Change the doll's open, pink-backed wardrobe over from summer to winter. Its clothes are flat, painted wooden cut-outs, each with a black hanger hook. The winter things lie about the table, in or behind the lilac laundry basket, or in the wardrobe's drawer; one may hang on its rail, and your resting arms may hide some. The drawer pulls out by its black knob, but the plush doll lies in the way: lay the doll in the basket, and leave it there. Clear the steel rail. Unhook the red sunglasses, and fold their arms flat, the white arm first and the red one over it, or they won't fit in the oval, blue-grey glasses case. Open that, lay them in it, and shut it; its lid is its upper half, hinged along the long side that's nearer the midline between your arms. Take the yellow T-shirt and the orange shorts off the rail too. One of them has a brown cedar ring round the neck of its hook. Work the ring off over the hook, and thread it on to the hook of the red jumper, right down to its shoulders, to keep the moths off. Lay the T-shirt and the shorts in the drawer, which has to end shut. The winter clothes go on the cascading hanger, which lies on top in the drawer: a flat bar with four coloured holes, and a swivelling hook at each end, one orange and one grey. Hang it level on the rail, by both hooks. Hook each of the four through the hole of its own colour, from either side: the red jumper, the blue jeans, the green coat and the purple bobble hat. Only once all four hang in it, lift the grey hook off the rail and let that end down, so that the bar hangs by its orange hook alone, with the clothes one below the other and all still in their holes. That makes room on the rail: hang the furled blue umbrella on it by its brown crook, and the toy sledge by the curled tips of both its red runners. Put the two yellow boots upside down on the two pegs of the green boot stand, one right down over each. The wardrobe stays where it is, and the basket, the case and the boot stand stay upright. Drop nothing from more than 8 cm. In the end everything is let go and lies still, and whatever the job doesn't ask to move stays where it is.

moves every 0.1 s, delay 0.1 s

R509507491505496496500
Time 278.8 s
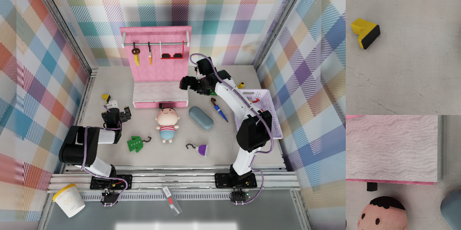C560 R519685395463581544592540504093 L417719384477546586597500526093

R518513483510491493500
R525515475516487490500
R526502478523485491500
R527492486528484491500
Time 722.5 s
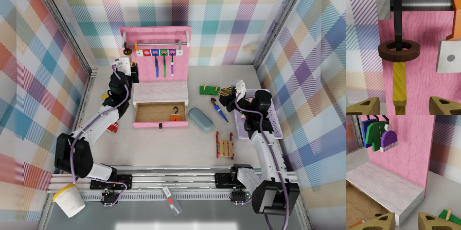C560 R549660373437517576577500564017 L446651408498502600600501502037

L497497510
L496499511
L496500509
L496500506
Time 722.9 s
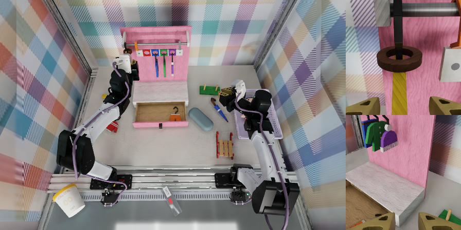C560 R549660373437517576577500564017 L446650410497502600600501503037

L497499503
L497498502
L497498502
L497499502
L498501502
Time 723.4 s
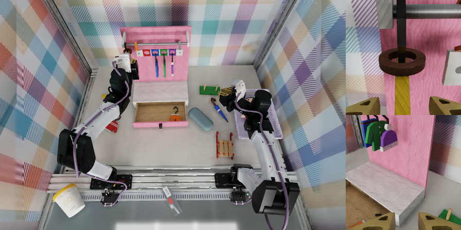C560 R549660373437517576577500564017 L446650411497501600600501503037

L498501502
L498501502
L498501502
L498501502
L499501502
L499501502
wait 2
L499500501500499500463
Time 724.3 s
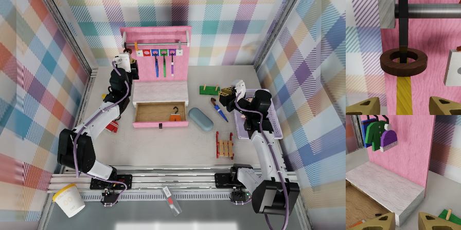C560 R549660373437517576577500564017 L445650411497501600600500503037

L499501501500499500463
L499501500500499500485
L499501500500499500492
L499501500500500500492
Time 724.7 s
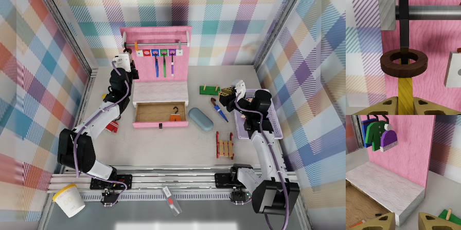C560 R549660373437517576577500564017 L445650411497501600600500503010

L500501500500500500492
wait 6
L503496499501500500492
L507490497502501499492
L511485496503502499492
L513480495504503498492
L511482495504503498492
L509487495503502499492
L506491496
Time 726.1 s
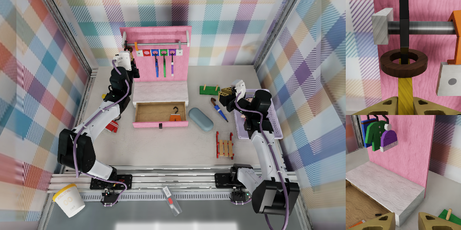C560 R549660373437517576577500564017 L447647411498499600600499502010

L506491496
L506491496
L505491496
L505491496
L505491496
L505491496
L505491496
L504491496
L501492497
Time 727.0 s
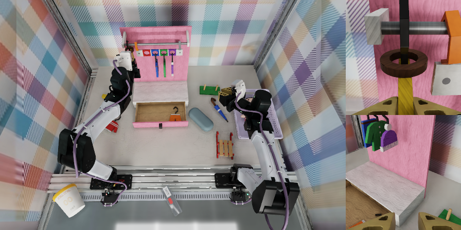C560 R549660373437517576577500564017 L448647411499499600600499501010

L499492497
L498493498
L498494498
L498494498
L498495498
L499495498
L498495498
L499495498
L499494498
L498494498
L498495498
L499495498
